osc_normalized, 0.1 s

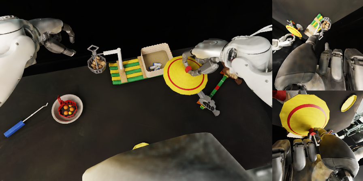R 501 -226 182, 0 30 -95, -100 -8 -2, 15, tips -51 -79 197, -48 -101 197, -28 -75 100, -8 -78 94, 10 -86 82. L 613 168 273, 3 -30 -95, 100 3 2, 35, tips -49 74 196, -47 118 196, -26 77 97, -6 80 93, 13 86 84. Camera 180 34 788, 41 -8 -91, -20 -98 0

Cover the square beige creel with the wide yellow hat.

[0.134, 0.045, 0.018, -0.017, 0.005, -0.051, 1.00, 0.000, 0.000, 0.000, 0.000, 0.000, 0.000, 0.000, 0.000, 0.000, 0.000, 0.000, 0.000, 0.000, 0.000, 0.000, 0.000, 0.000, 0.000, 0.000, 0.000, 0.000, 0.25, 0.000, 0.000, 0.000, 0.000, 0.000, 0.000, 0.000, 0.000, 0.000, 0.000, 0.000, 0.000, 0.000, 0.000, 0.000]
